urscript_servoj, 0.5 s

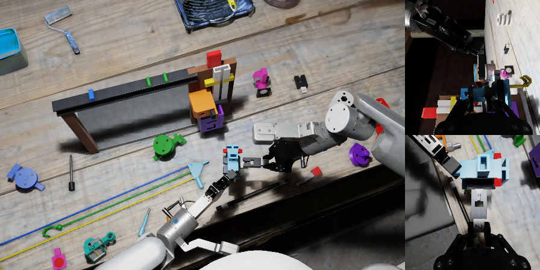R joints 70 81 -69 -118 41 48 58, 353 -217 181, 14 47 -87, 95 -32 -2, 16. L joints -39 41 84 -115 45 11 8, 347 -114 178, 45 -90 1, 2 -1 -100, 16. Camera 119 34 1067, 37 -12 -92, -31 -95 0
servoj([1.2216, 1.4058, -1.2125, -2.0513, 0.7155, 0.8332, 1.0086]) # right
rq_move(198) # right
servoj([-0.6847, 0.7179, 1.4676, -2.0059, 0.7911, 0.1848, 0.1380]) # left
rq_move(196) # left

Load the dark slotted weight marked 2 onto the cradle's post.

servoj([1.2282, 1.3501, -1.2079, -2.0491, 0.7193, 0.8686, 0.9790]) # right
rq_move(255) # right
rq_move(255) # left
